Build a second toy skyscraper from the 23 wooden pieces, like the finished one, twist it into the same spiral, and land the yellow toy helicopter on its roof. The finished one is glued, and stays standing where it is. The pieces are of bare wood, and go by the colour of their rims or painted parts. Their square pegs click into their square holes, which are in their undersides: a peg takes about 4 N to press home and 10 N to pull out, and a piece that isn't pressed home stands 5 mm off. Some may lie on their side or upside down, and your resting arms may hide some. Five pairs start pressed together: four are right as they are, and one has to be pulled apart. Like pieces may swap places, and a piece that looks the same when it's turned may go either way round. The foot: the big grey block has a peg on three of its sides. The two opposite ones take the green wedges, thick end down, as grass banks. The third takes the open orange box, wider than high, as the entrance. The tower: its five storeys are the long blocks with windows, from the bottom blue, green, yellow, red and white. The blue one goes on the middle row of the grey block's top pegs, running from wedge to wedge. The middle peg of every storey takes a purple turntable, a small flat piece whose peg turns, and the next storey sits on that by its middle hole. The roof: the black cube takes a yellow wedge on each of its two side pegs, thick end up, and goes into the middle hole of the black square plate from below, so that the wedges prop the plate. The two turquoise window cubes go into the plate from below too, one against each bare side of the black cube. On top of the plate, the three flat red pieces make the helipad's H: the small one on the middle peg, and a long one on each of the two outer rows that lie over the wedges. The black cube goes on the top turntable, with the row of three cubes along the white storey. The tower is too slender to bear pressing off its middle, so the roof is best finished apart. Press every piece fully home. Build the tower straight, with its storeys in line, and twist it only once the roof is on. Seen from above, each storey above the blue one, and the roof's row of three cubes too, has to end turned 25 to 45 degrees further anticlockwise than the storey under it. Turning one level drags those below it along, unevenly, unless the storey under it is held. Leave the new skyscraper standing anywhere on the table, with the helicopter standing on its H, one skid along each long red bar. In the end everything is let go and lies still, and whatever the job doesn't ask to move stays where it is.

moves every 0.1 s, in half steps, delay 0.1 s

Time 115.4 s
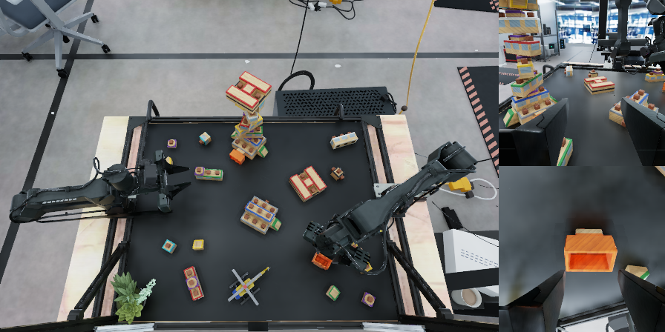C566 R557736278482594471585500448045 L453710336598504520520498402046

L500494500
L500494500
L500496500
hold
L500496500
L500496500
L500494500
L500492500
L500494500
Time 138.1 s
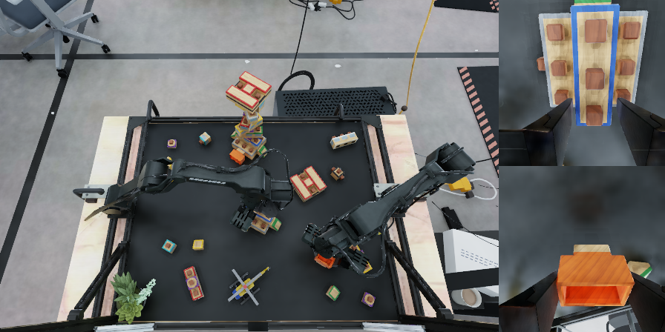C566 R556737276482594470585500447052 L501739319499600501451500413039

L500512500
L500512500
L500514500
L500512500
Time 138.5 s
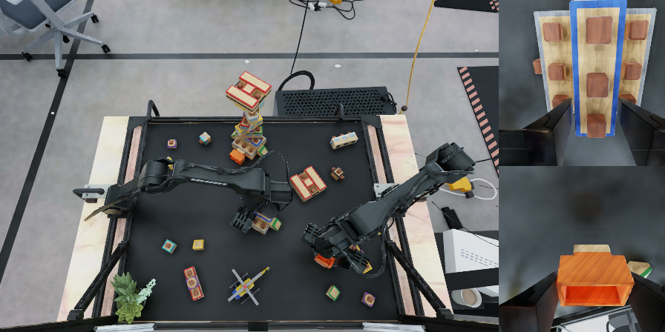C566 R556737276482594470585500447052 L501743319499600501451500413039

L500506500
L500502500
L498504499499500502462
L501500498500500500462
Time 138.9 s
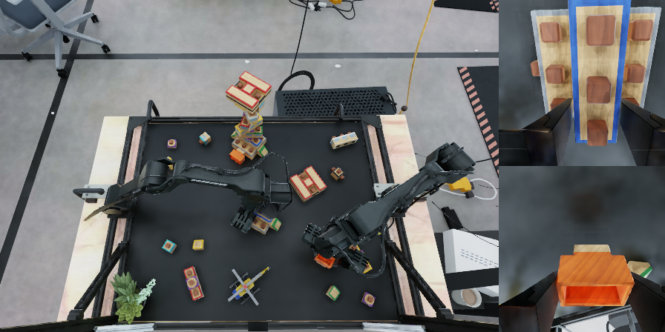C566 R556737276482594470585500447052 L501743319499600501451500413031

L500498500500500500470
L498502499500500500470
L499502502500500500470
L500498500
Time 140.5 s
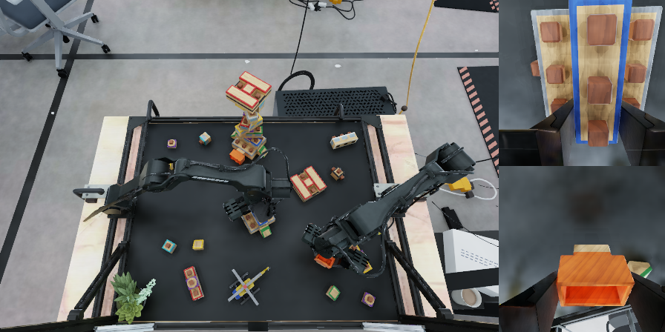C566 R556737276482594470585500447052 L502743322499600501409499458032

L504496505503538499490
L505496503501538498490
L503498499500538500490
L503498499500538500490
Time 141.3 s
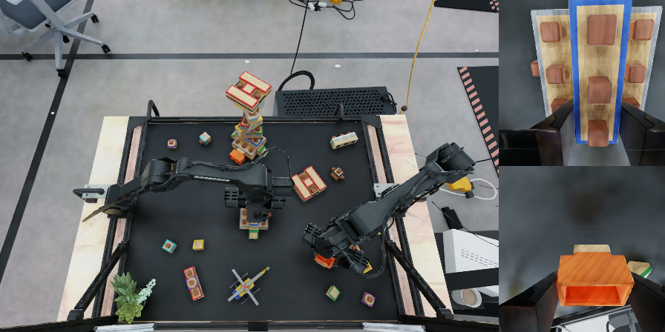C566 R556737276482594470585500447052 L503743322499600501400499510032

L505498498501538498490
L504498497501538498490
L504496497502536501490
L503500495502536501490
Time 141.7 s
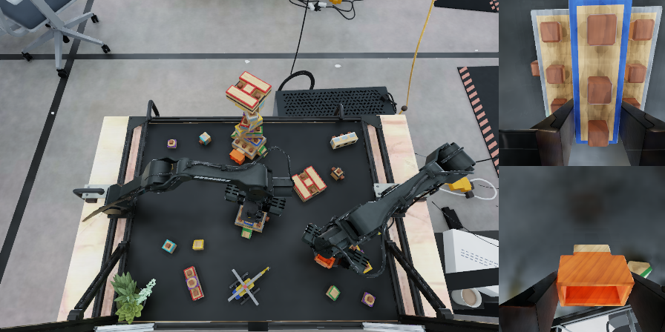C566 R556737276482594470585500447052 L504743322499600501406499535032

L503502495500538500490
L501504498500524500490
L500502500500508500490
hold
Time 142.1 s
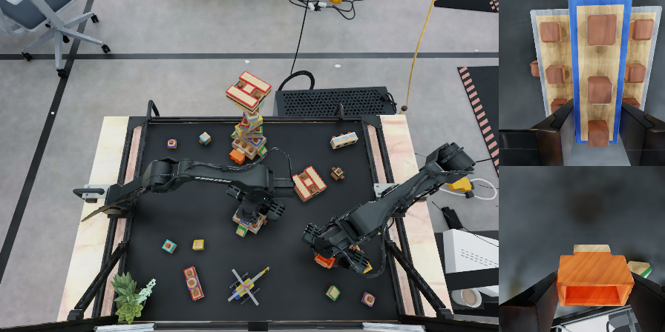C566 R556737276482594470585500447052 L504743322499600501414499550032

hold
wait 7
R503480499
R500460500
R498442499
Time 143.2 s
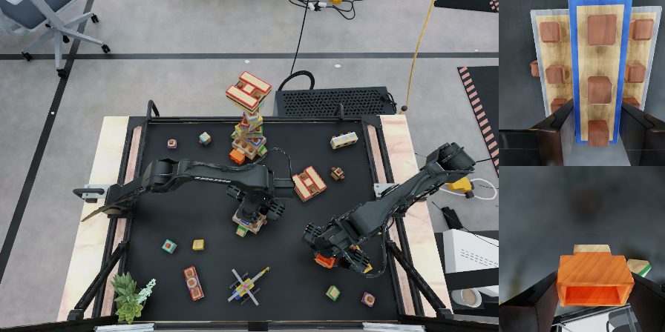C566 R556733276482594471585500447052 L504743322499600501414499550032

R502440501
R498436499
R500436500
R500462500
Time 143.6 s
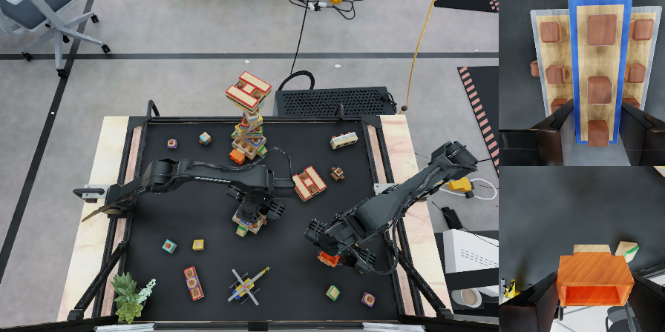C566 R556721276482594470585500447052 L504743322499600501414499550032

R499486502
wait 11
R498504499502498501490
R493506501504496505490
R483512502507492508490
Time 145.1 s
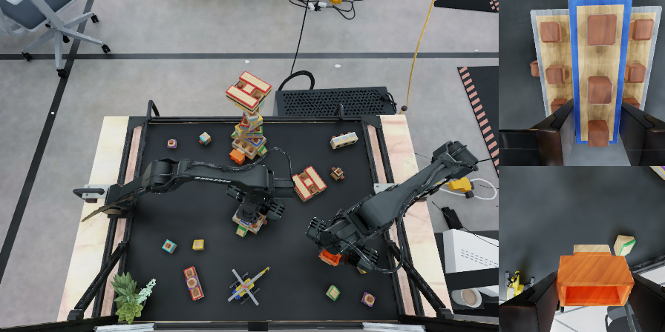C566 R555720276481594471586501448052 L504743322499600501414499550032

R474516502510486515490
R469522503515480519490
R463528505518478521490
R456530506521476525490
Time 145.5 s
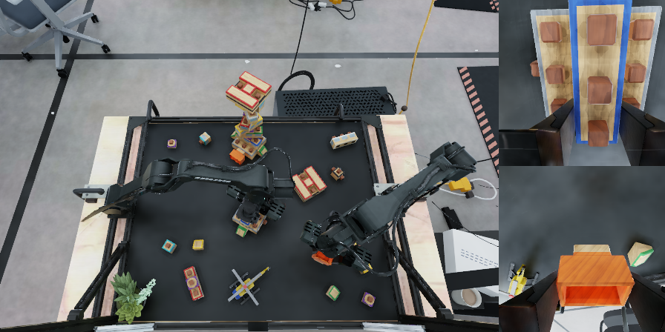C566 R549724277473593476590516460052 L504743322499600501414499550032

R451534507524474527490
R449534511529470530490
R448534512533468532490
R446532511536468531490
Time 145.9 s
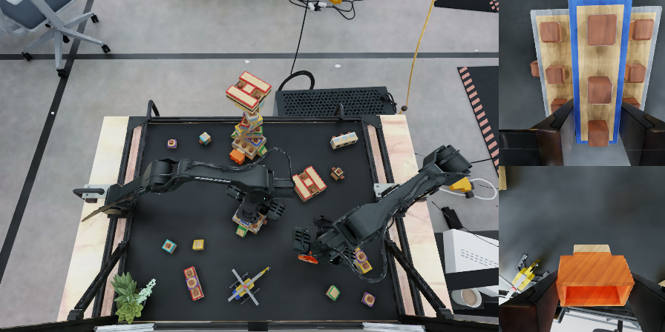C566 R539731278458590486591540485052 L504743322499600501414499550032

R447536517541468529490
R451532519544468528490
R455532523546470528490
R457526524549472527490
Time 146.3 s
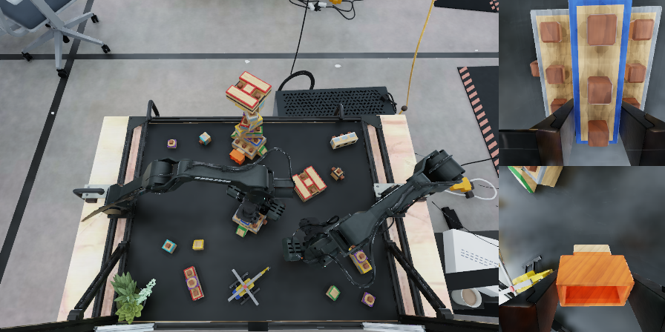C566 R528738282441580502578557523052 L504743322499600501414499550032

R462524525552474526490
R467522527553476524490
R475518530553478520490
R477514530552482517490
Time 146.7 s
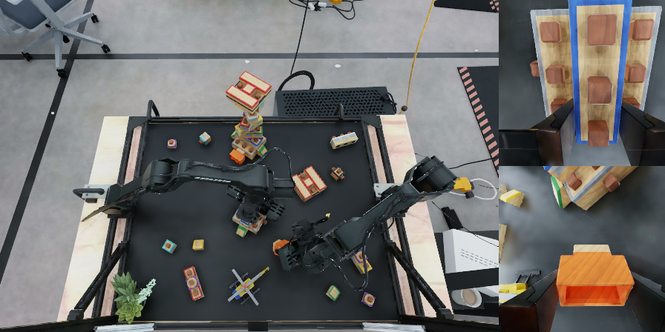C566 R522742287428568514564556553052 L504743322499600501414499550032

R484514534554486514490
R489510533553488511490
R494508531550490509490
R499506531546492507490
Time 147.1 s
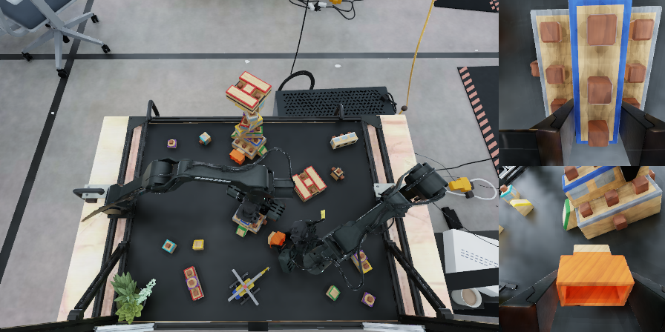C566 R520744293421554529553537576052 L504743322499600501414499550032

R502504533545496506490
R505502528541498504490
R508500527536500501490
R508500523531500501490
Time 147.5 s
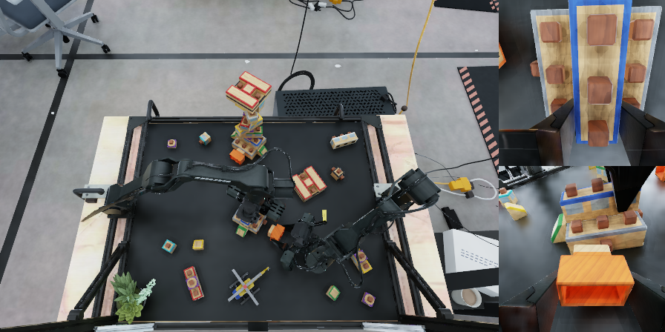C566 R520744299418541540550515586052 L504743322499600501414499550032

R510502519527502501490
R508500515521502500490
R505500512514500499490
R505500507509500500490
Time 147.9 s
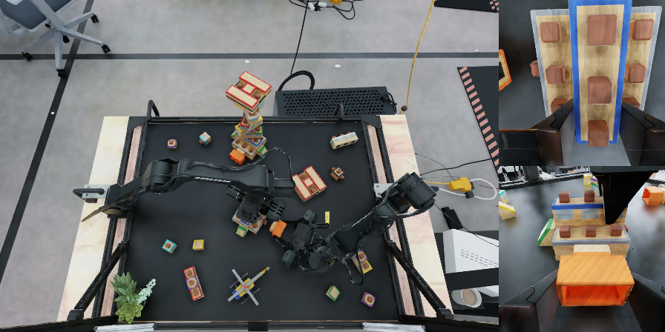C566 R522744302418534546550503587052 L504743322499600501414499550032

R504502502
hold
hold
hold
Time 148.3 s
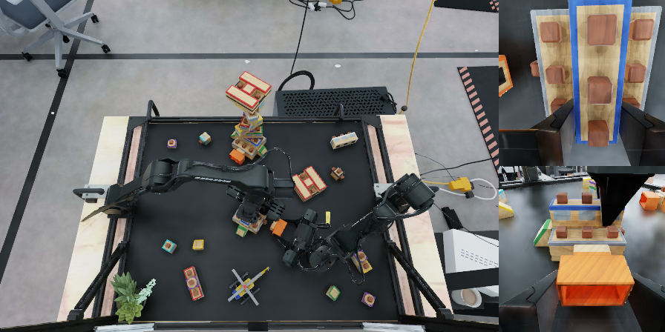C566 R522744303418533547550501587052 L504743322499600501414499550032

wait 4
R489518503
R480532507
R480528507
R488514505
R490502506
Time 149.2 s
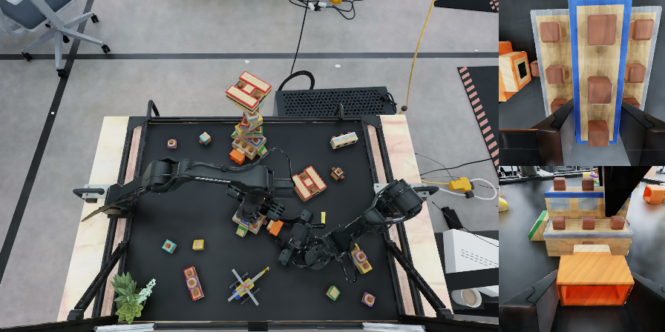C566 R519749304418533547550501587052 L504743322499600501414499550032

R492500502
R491500504
R494502503
R494500503
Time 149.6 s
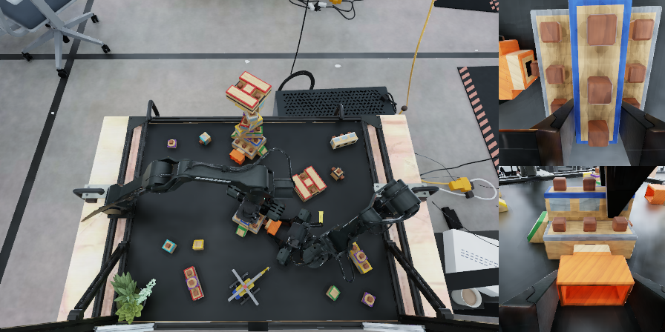C566 R517749305418533547550501587052 L504743322499600501414499550032

R493500505
R490498506
R490500506
R488498505
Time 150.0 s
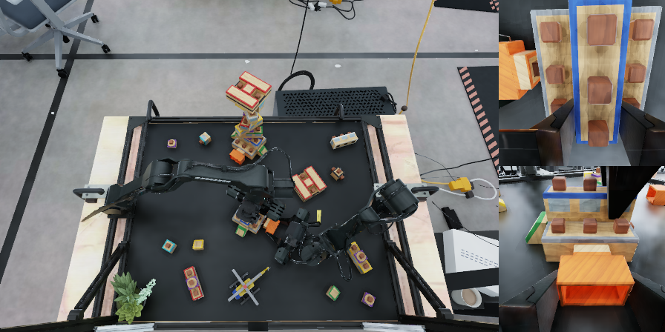C566 R516749306418533547550501587052 L504743322499600501414499550032

R490498506
R490500506
R490500506
R490498506
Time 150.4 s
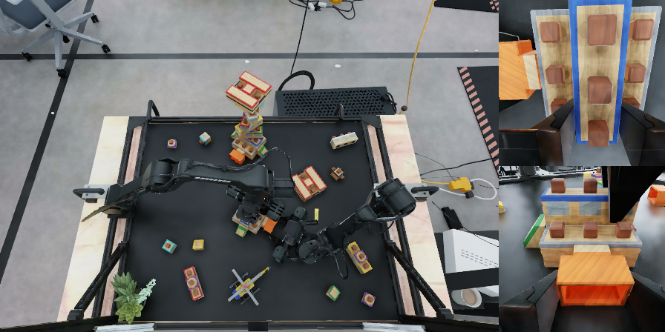C566 R515749307418533547550501587052 L504743322499600501414498550032

R493498505
R498500504
R496498500 L504502497
R496498503 L502500496
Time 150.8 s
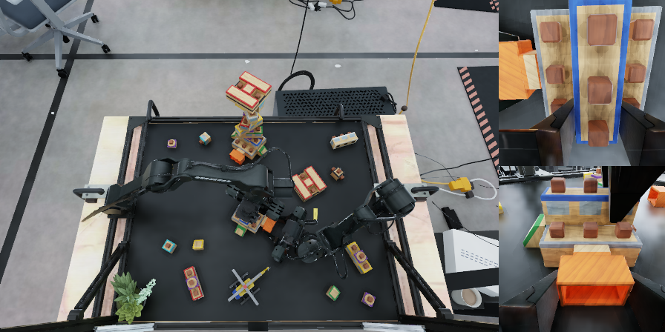C566 R514749307418533547550501587052 L503743322498600501414498550032

R500496500 L504500497
R503498499 L503502499
R503498499
R503498499 L504502497
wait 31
R501498498501502498515
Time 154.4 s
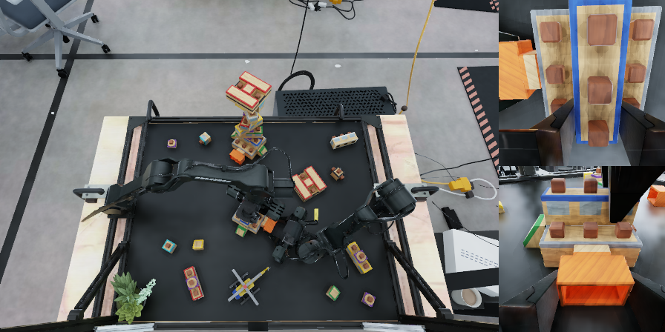C566 R515749307418534547550501587052 L504743322499600501414498550032

R500498500501502498515
R500500500500500500513
hold
R504502497
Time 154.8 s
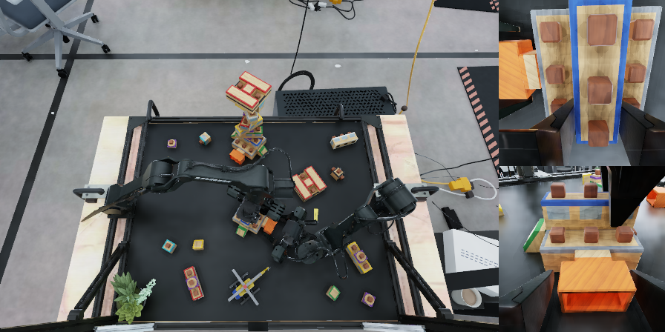C566 R514749307418533547550502586065 L504743322499600501414499550032

R501502498
R504506502
R512494495
R520482493
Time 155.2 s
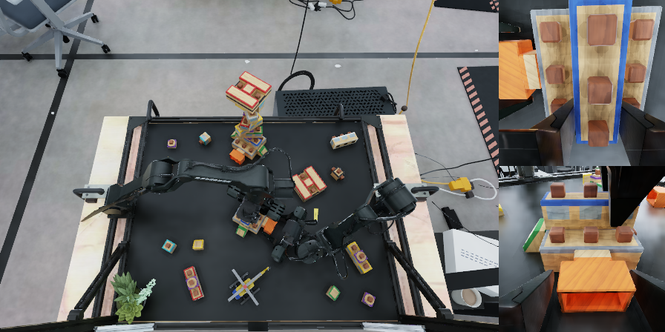C566 R515748307418533547550501586065 L504743322499600501414499550032

R531464485
R538448480
R544444478
R545444479
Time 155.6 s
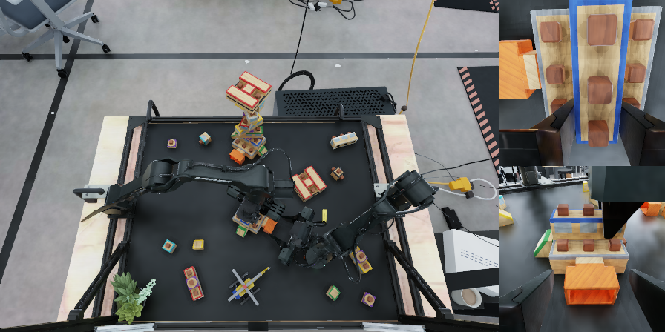C566 R522737303418533547550501586065 L504743322499600501414499550032

R527468488
R511492497
hold
R502504501
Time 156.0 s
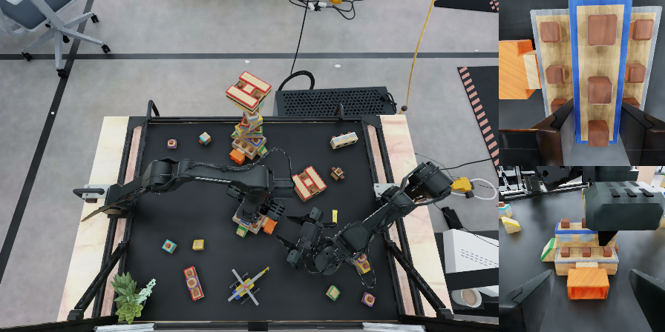C566 R524734301418533547550501586065 L504743322499600501414499550032

R503504499
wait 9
R499502497498498499500
R497506489496494495500
R495510472490492492500
R492514457485488490500
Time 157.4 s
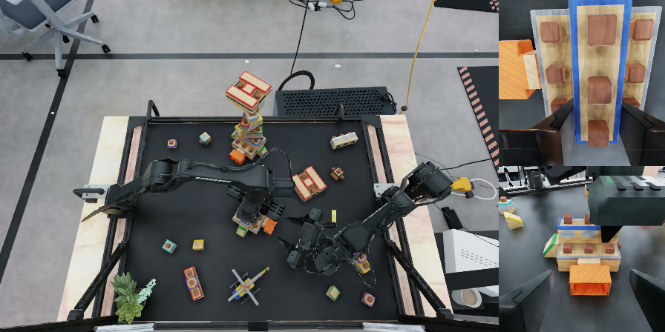C566 R524735299418537544548502588065 L504743322499600501414499550031

R494520444482486483500
R498524433477484479500
R504524425475486475500
R513526423472488471500
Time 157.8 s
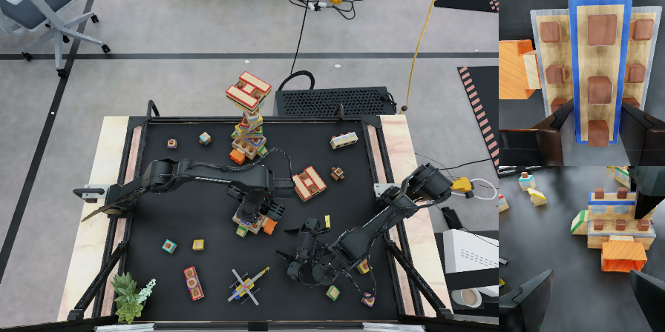C566 R524740287421554529540509591065 L504743322499600501414499550031

R523526419471488466500
R536522422470492463500
R548518424470496459500
R559514430474500456500
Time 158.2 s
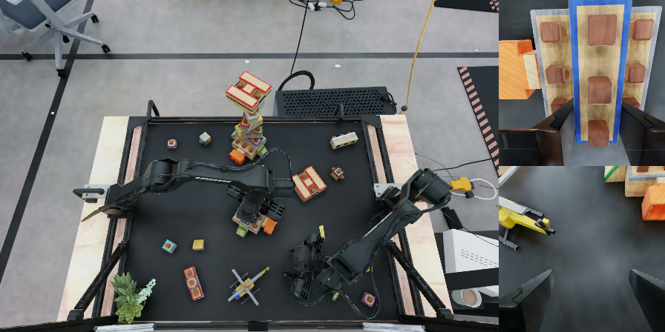C566 R531744271437577513539517590065 L504743322499600501414499550031

R567506436477502455500
R573500442479506455500
R578494449482510454500
R579486459485512456500
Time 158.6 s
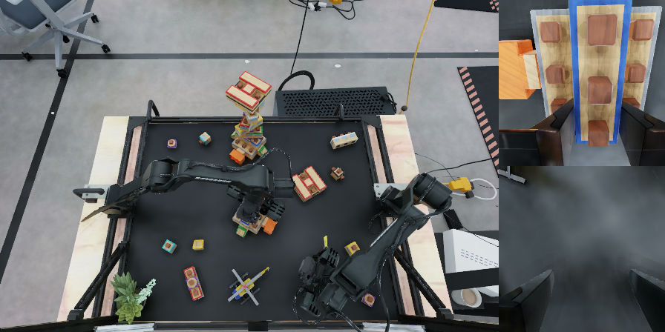C566 R545745260465593503549516586065 L504743322499600501414499550031

R577482467489514458500
R571482475493514462500
R562478479495512468500
R551480487498512474500
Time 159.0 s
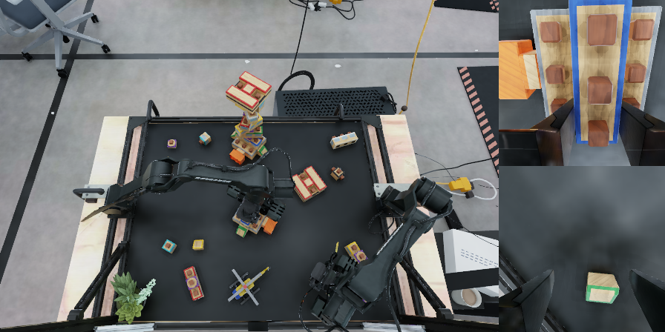C566 R559741254490600500561506579065 L504743322499600501414499550031

R538484489499508481500
R521490495500506488500
R508496498
hold
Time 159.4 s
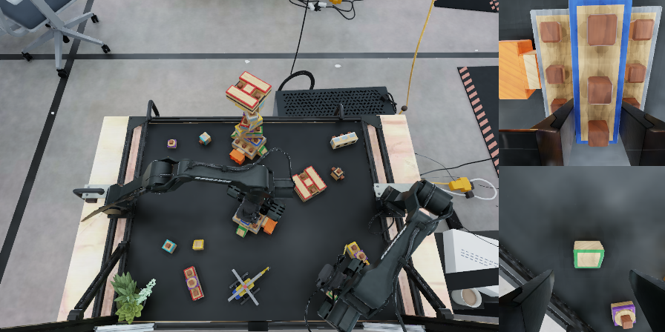C566 R565738253500600500564500577065 L504743322499600501414499550031

hold
hold
hold
R498524499500500500481
R496546498500500500481
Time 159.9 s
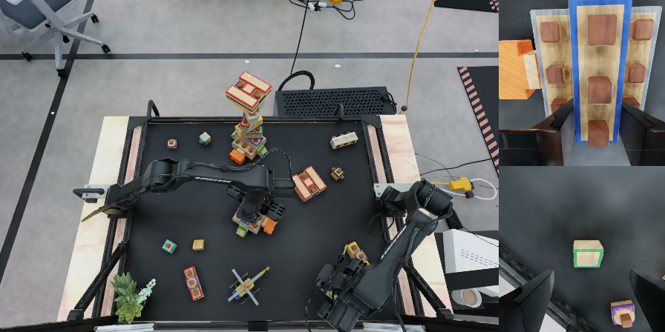C566 R564739253500600499564501577058 L504743322499600501414499550031

R498556499500500500488
R500548500
R500530500
R498518499
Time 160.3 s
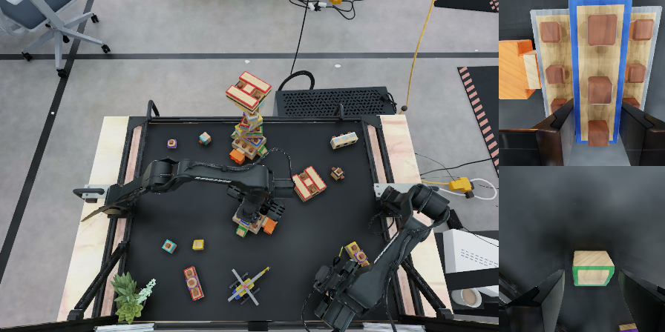C566 R564749253500600499564501577047 L504743322499600501414499550032

R498514499
R499512502
R500506500
R500504500502500501460
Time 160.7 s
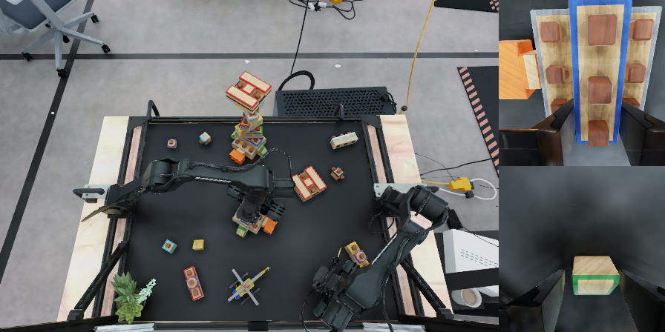C566 R564751253500600499564501577047 L504743322499600501414499550032

R498502499500500500460
R502502501500500500467
R502500501500500500470
R500500500500500500470
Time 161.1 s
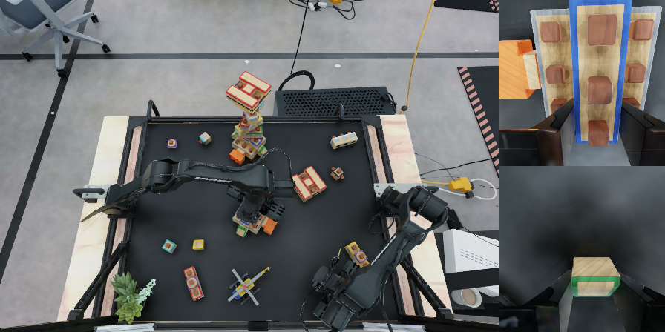C566 R564751253499600499564501576031 L504743322499600501414499550032

R498500499500500500470
R500492500
R500486500
R500470500
R500460500
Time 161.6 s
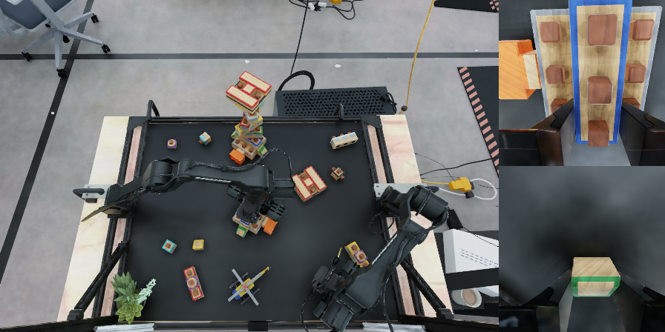C566 R564749252499600499564501576031 L504743322499600501414499550032

R498472499
R500492500
hold
hold
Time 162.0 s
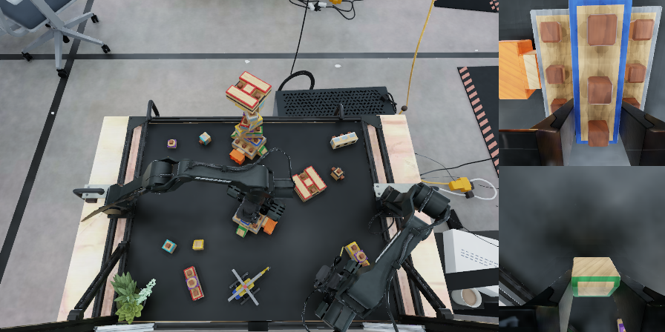C566 R564745253500600499564501576031 L504743322499600501414499550032

hold
R481502531501504498490
R447502589500510500490
R428504641502516501490
R446504623502514501490
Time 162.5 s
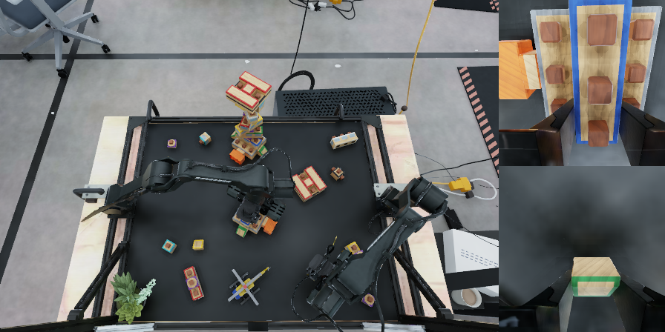C566 R555746268500600499569500572031 L504743322499600501414499550032

R479500559
R498498512
hold
hold
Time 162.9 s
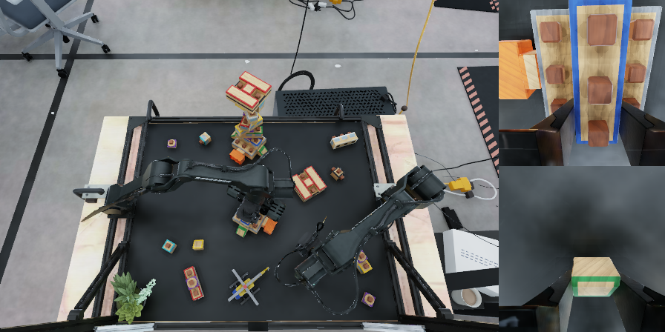C566 R553746275500600500571500570031 L504743322499600501414499550032

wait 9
R498508499
R501518498
R502520501
R500514500
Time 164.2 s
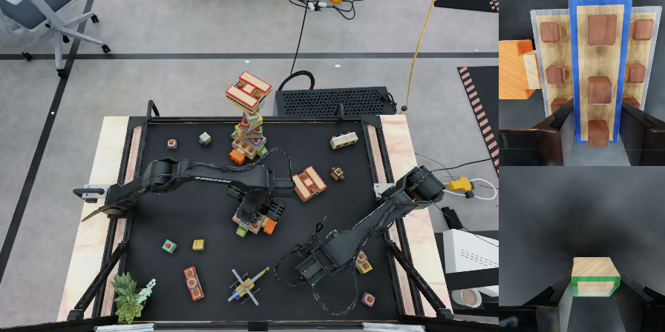C566 R552748275499600500571501570031 L504743322499600501414499550032

R502510501
R502510501
R502512501
R501510503
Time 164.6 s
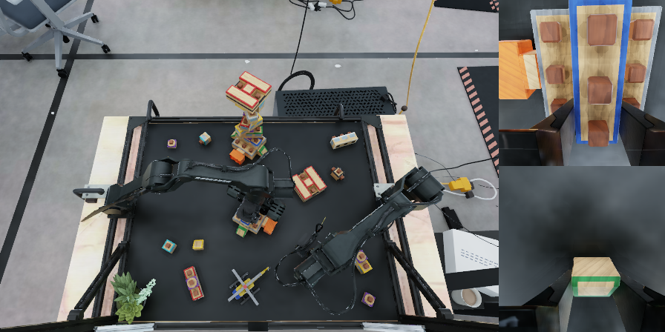C566 R553750275499600500571501570031 L504743322499600501414499550032

R500508500
R502508501
R500506500
R502506501
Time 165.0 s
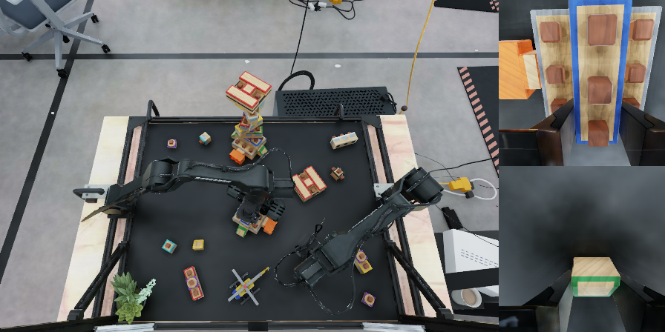C566 R553751275499600500571501570031 L504743322499600501414499550032

R501504498
hold
hold
R501502503
R503504504
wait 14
L498496499
L499494502
L496494498500516500490
L493494496501530498490
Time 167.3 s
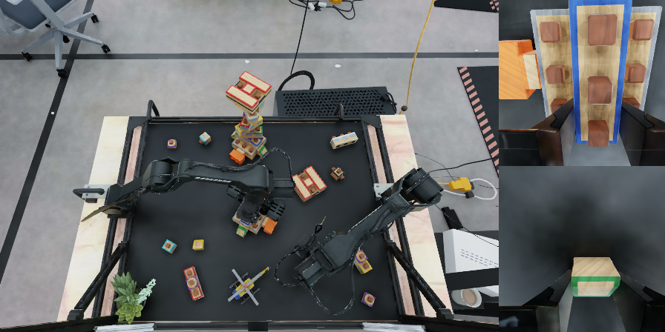C566 R553751275499600500571501570031 L504743322499600501417498555032

L496494495501524498490
L494496494500522500490
L495494497501526498490
L496494498501524498490
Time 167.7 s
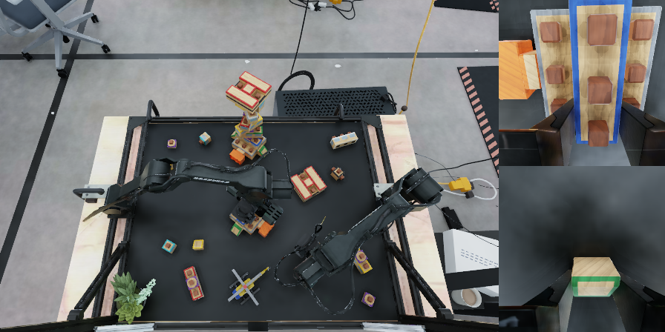C566 R553751275499600500571501570031 L502743321499600501426498568032

L496496498501522498490
L495496497500526500490
L494496494500524500490
L496498495501522498490
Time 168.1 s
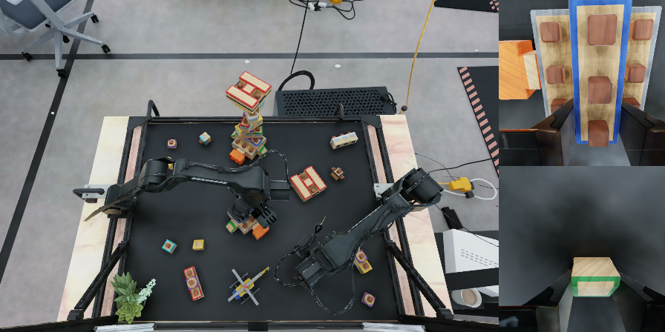C566 R553751275499600500571501570031 L501743320499600501439499579032

L494500494501522498490
L495498497501526498490
L497498496500516500490
L498502499
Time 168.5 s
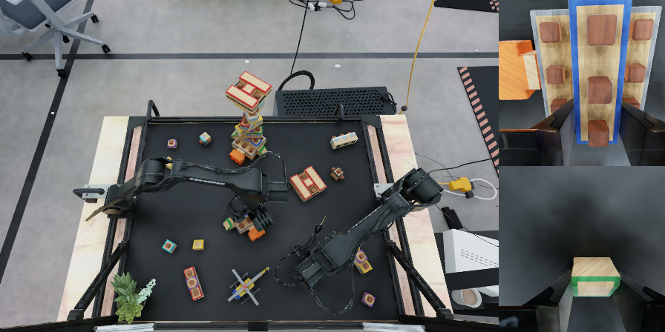C566 R553751275499600500571501570031 L501743319500600501451499587032

hold
hold
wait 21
R500500500500500500516
R500500500498500499516
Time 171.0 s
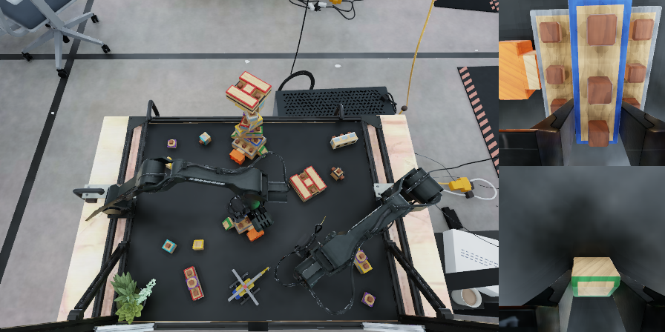C566 R553751275499600500571501570031 L501743319500600501451500587031

R499500497500500500514
R496498498
R496496498
R496496498
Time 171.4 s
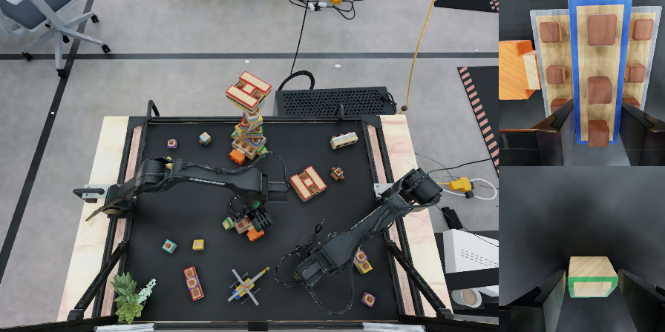C566 R553752275501600500571499570045 L501743319500600501451500587031

R495496497
R495482497
R496468498
R496440500
R497420501
